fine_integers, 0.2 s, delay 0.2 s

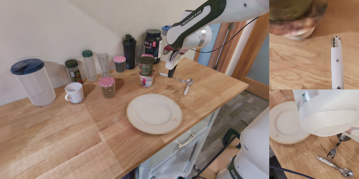R 502 -151 71, 13 6 -99, 32 -95 -1, 14. Camera 47 447 511, 64 -48 -60, -60 -80 -1
50215,-15082,7117,-30595,-5083,-2212,1395

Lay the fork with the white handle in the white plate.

45438,-10946,7419,-30672,-4961,-2531,0
